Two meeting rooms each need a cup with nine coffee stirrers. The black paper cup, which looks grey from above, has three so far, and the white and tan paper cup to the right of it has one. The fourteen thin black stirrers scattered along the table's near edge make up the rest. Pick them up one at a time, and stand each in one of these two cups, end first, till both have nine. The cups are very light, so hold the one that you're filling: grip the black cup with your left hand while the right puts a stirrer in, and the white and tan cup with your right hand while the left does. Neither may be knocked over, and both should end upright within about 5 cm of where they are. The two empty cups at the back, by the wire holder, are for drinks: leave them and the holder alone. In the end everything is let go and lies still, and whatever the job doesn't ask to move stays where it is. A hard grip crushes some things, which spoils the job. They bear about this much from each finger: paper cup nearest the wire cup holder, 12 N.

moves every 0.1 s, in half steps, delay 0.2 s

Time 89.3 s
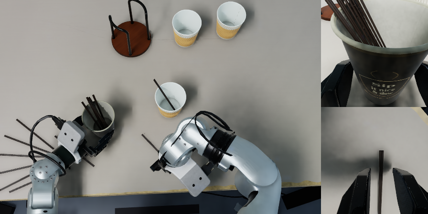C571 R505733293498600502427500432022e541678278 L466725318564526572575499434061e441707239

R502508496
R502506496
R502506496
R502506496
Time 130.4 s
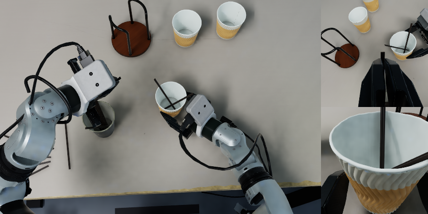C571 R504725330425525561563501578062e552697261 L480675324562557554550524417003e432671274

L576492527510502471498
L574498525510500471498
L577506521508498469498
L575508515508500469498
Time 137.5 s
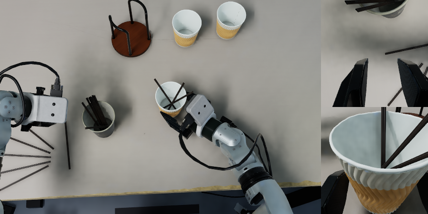C571 R504725330425525561563501578062e552697261 L443709317536591519489525404032e422672262

L468540470487512517500
L464536470489510519500
L460538470487510521500
L471522482493504512500
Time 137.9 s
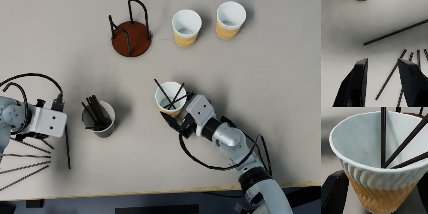C571 R504725330425525561563501578062e552697261 L437717311526596508477514404032e421671261

L475516486495504510500
L477516485495502508500e496488498
L477516485495502510500e496486498
L479514487495500508500
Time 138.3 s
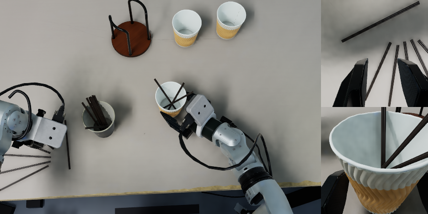C571 R504725330425525561563501578062e552697261 L434722307517599500470506405032e420671261

L485512491496500504500
L484506495498500504500
L484506497500500504500
L484508497498498504500
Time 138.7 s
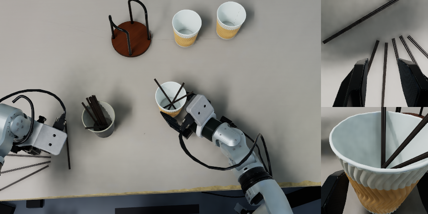C571 R504725330425525561563501578062e552697261 L432726304512599495466500406032e420670261

L486506497500498504500
L486502499
L488498503
L490496505
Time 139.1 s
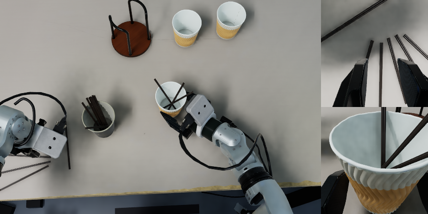C571 R504725330425525561563501578062e552697261 L431727302510599493463497407032e420671261

L488494505502494500500
L490494507502494500500
L490494507502494500500
L492494506
L496494506
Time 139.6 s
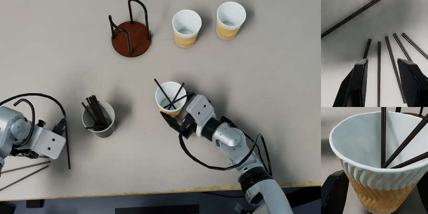C571 R504725330425525561563501578062e552697261 L430728302509599493464497407032e420671261

L498496504
hold
hold
hold
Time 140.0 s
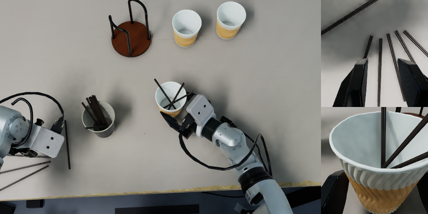C571 R504725330425525561563501578062e552697261 L430727303509599494465498406032e420671261

hold
L500512500500500502480
L500522500500500500480
L500530500500500500489
L500524498
L500522496
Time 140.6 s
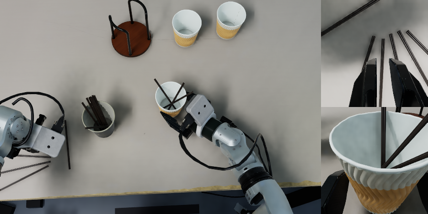C571 R504725330425525561563501578062e552697261 L430729303510599495465499406013e421671261

L502520496
L502524494
L502524494
L502524494
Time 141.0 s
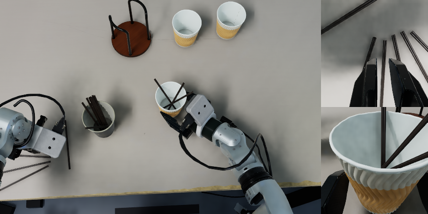C571 R504725330425525561563501578062e552697261 L429731304509599495466499406013e421673261

L502518496
L502514496
L502510494
L502508494
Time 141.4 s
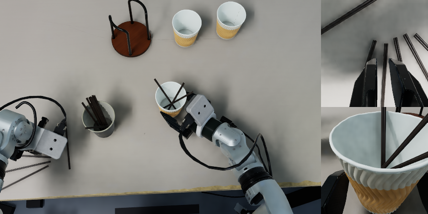C571 R504725330425525561563501578062e552697261 L429734304509599495466499406013e422674262

L502506494
L502506494
L502504496
L502504498
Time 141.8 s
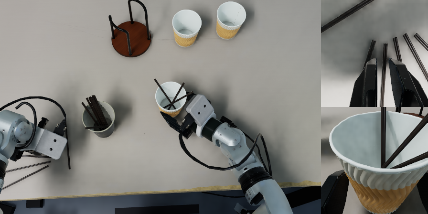C571 R504725330425525561563501578062e552697261 L429734303509599495466498406013e422674262

L502504496
L502504498
L502504498498500500488
L500504498498500500488
L500504494
L500502494
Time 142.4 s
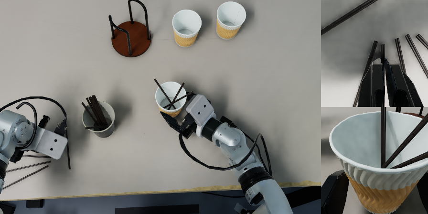C571 R504725330425525561563501578062e552697261 L430734304510599496465500406003e422674262

L500502494
L500502494
L498502494
L498502494
L498468496
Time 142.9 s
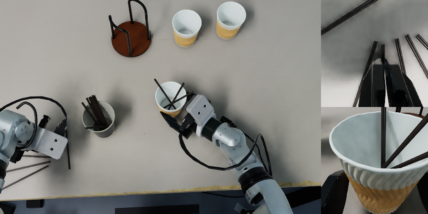C571 R504725330425525561563501578062e552697261 L430734304509599496465499406003e422674262

L498432496
L502438504
L509460513506498496498
L509484513506498496498
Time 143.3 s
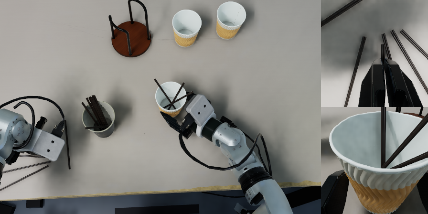C571 R504725330425525561563501578062e552697261 L428730301507599492465495407003e421672261

L505486514508498497498
L505486516508500497498
L503486514508500497498
L503490512
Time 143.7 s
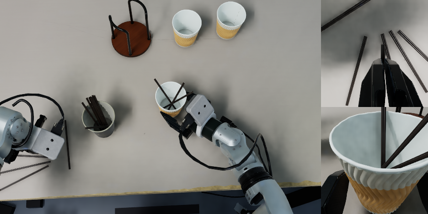C571 R504725330425525561563501578062e552697261 L429728301508599491465495407003e420671260

L503494508
L500496504
hold
hold
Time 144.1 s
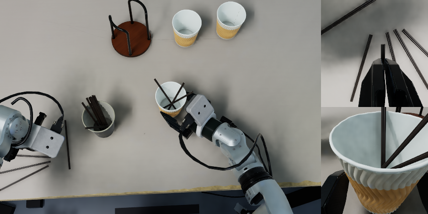C571 R504725330425525561563501578062e552697261 L429726303509599494465497406003e420670261

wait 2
L520464525509494489498
L541428548519486477498
L556404559524482468498
L560402556524482466498
L563404552524484464498
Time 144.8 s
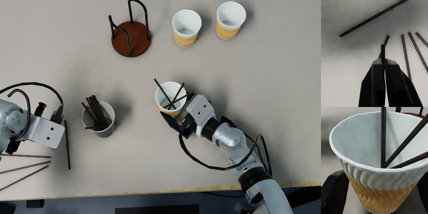C571 R504725330425525561563501578062e552697261 L434719309517599503469508405003e420668261

L567408550522486463499
L575414547519488459499
L583420547519490457499e513484517
L581436539516490461499e511488517
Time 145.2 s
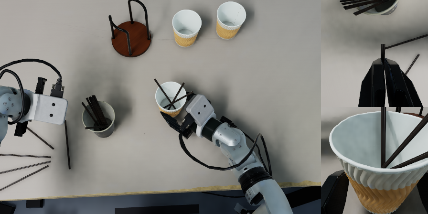C571 R504725330425525561563501578062e552697261 L444702318535592519483527405003e421665263

L578452529512494465499
L568468522506496470499
L572464522508496469499
L576464523508496467499
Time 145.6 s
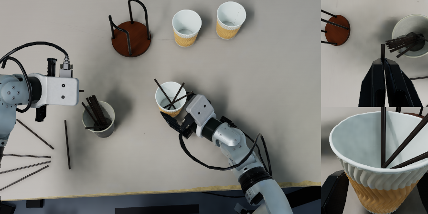C571 R504725330425525561563501578062e552697261 L458692325553579530495538408003e424664266

L573466519506498470499
L577468517504498468499
L579468515504498466499
L577470513504498468499
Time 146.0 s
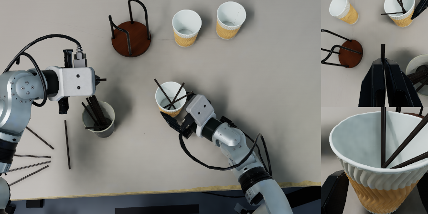C571 R504725330425525561563501578062e552697261 L470687329566567534505541409003e426665270

L577474507502498468499
L580478503498498466499
L574482501496500470499
L574482497494498468499
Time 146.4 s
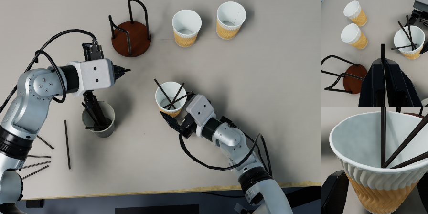C571 R504725330425525561563501578062e552697261 L483682331577553537515541410003e430668273

L576484495494498466499
L570486492494500470499
L572488491492498468498
L575490489490496467498
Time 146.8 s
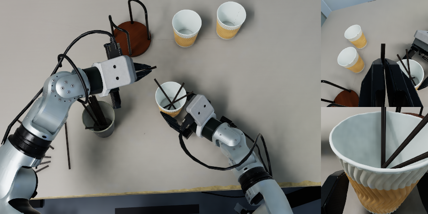C571 R504725330425525561563501578062e552697261 L496680331585539537524534409003e435673275

L565492488490498473498
L559510488488494475498
L559528488482490473498
L549526487485492477498
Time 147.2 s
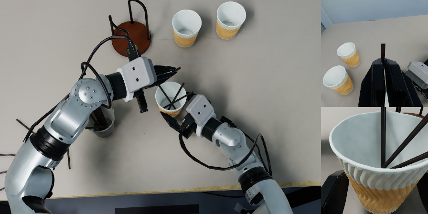C571 R504725330425525561563501578062e552697261 L507679330589526537532524408003e440678277

L520536497489488489498
L496554506490484497498
L494568506488482499498
L500548502494488500498
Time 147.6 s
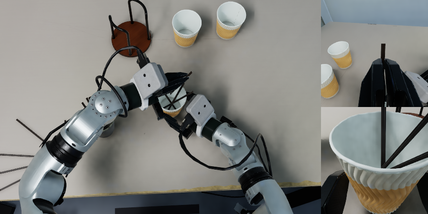C571 R504725330425525561563501578062e552697261 L513687330588520543541511410003e444684275

L502540500496490502498
L504536498498494502498
L504538496496494502498
L504532496498494502498
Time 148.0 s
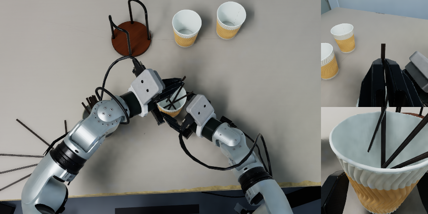C571 R504725330425525561563501578062e552697261 L511696331584523550550505413003e444689273

L506526494498496502498
L508520494
L510516493500500500498
L510516493500498500498
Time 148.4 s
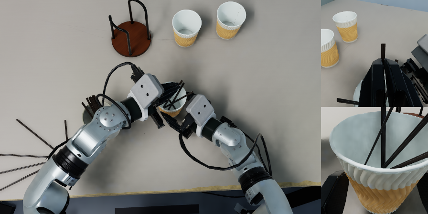C571 R504725330425525561563501578062e552697261 L509702331581526553554503416003e444691271

L509514491
L509514491500500502498
L511508491
L511504491
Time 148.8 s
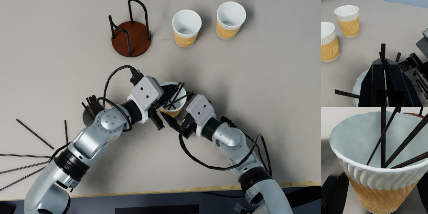C571 R504725330425525561563501578062e552697261 L509705331579527555557503418003e444692270

L511502491
L511502491
L511502491
L511502491
L510500493
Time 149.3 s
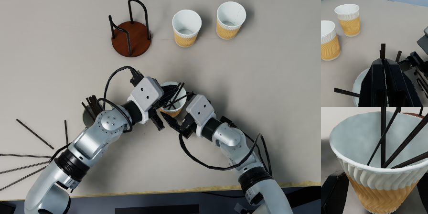C571 R504725330425525561563501578062e552697261 L509705331578528555557503418003e445693270

L508498496
L504498496
hold
hold
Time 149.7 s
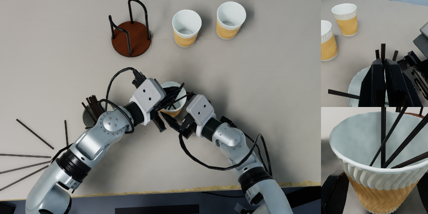C571 R504725330425525561563501578062e552697261 L510706330579528555556503417003e445693270

hold
hold
L500500502500500500531
L500500502500500500531
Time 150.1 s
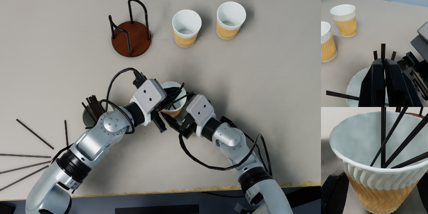C571 R504725330425525561563501578062e552697261 L510706330579528554556503417003e445693270

L498502502500498500521
hold
hold
hold
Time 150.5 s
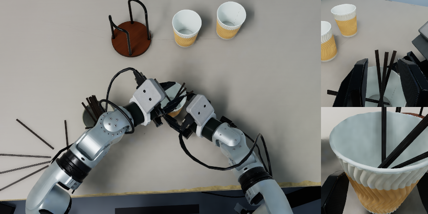C571 R504725330425525561563501578062e552697261 L510706330579528555556503417032e445693270

hold
L480480507507510510500
L461462515515518521500
L439456518518522531500
L433466512516522533500
L424476507512522535500
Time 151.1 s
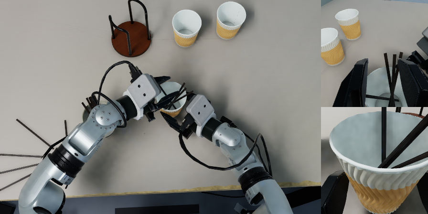C571 R504725330425525561563501578062e552697261 L506701332580530551550513414032e442689272

L420480505512522535500
L446488503508514524500
L442492500506512524500
L434492494506514528500
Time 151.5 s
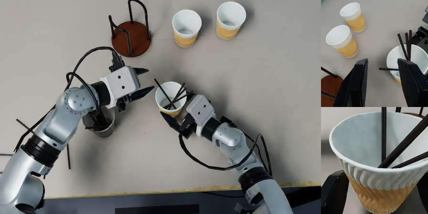C571 R504725330425525561563501578062e552697261 L493697333579543543534528410032e435680273

L438490500508510524500
L440490496506510524500
L429490490506512528500
L434490494506508524500
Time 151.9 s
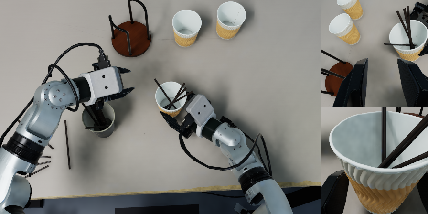C571 R504725330425525561563501578062e552697261 L484696332576553538521535409032e431675272

L435494490504510526500
L429494486504512530500
L435492492504508526500
L435498488504508526500
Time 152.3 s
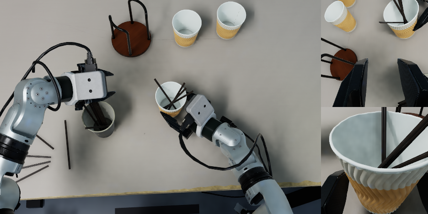C571 R504725330425525561563501578062e552697261 L473695330570563534508540409032e427671270

L429502482502510530500
L437498486502506526500
L439506484500508526500
L432514478498510530500
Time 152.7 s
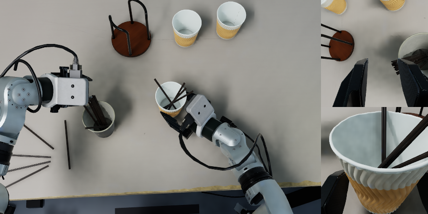C571 R504725330425525561563501578062e552697261 L462696327560574530494541409032e425668267

L443510486500506524500
L445520481496508526500
L442532476494512530500
L449524481496508524500
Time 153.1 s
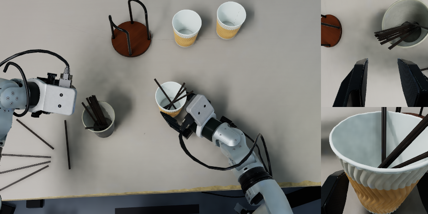C571 R504725330425525561563501578062e552697261 L453698323549583525481538410032e423666265

L453534479494508524500
L452548473490512527500
L458540477491508523500
L460544474489510523500
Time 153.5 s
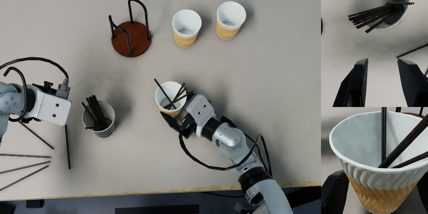C571 R504725330425525561563501578062e552697261 L446704319538591518468531411032e422666265

L460552470488514525500
L466542476489510521500
L468544476489510521500e500496502
L470544476489510519500e502496502
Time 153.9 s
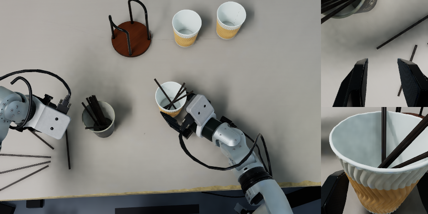C571 R504725330425525561563501578062e552697261 L441712314526596509455520413032e422667264

L468548474487512521500
L475530484493506512500
L479524489495504510500
L479522489495502508500
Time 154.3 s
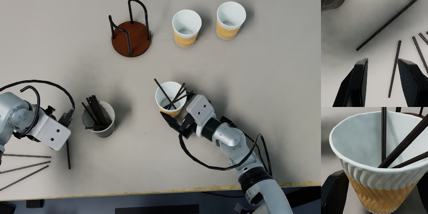C571 R504725330425525561563501578062e552697261 L437719310515599501446510417032e422667264

L479524487493502510500
L481520489495502508500
L483518491495500508500
L484516493496500506500
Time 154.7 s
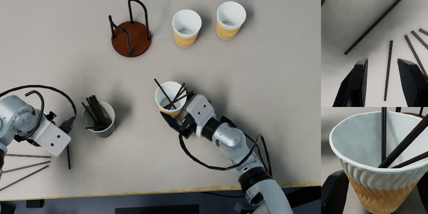C571 R504725330425525561563501578062e552697261 L435723308510599497441504419032e423668265

L486514493496500506500
L485514491496500506500
L486512493496498506500
L488508497
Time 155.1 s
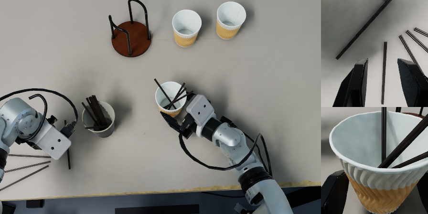C571 R504725330425525561563501578062e552697261 L434726306506600495439500421032e423669265

L492504499e500490502
L492502499e500490500
L492500499
L492500499500494498500
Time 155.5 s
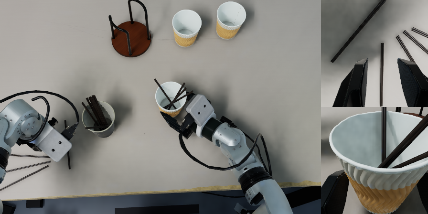C571 R504725330425525561563501578062e552697261 L434727306504600494437497422032e423669266

L490498501500494498500
L492498503
L496498502
hold
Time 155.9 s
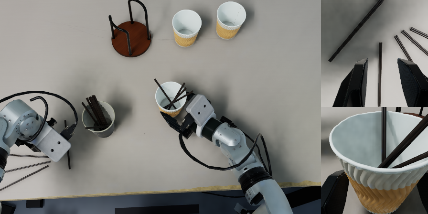C571 R504725330425525561563501578062e552697261 L433727305504600493439497421032e423668266

hold
hold
L502512502500500500489
L502522502500500500489
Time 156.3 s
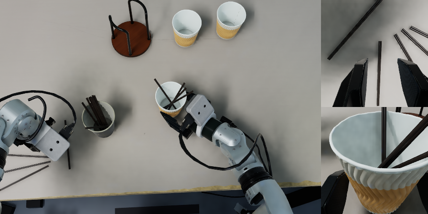C571 R504725330425525561563501578062e552697261 L433727305505600494439498420032e423668266

L500528500500500502493
L496526498
L496524498
L496522498
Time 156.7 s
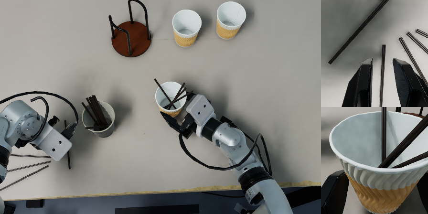C571 R504725330425525561563501578062e552697261 L434730306505600494439498421022e424669266

L496522496
L498522496
L498518498
L496512498
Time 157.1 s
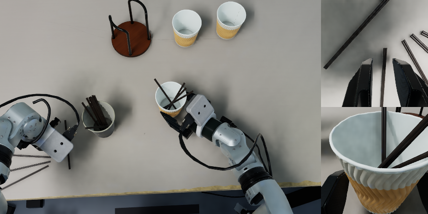C571 R504725330425525561563501578062e552697261 L433733306505600494440498420021e425671267

L496506496
L498504496
L498504496
L496504496
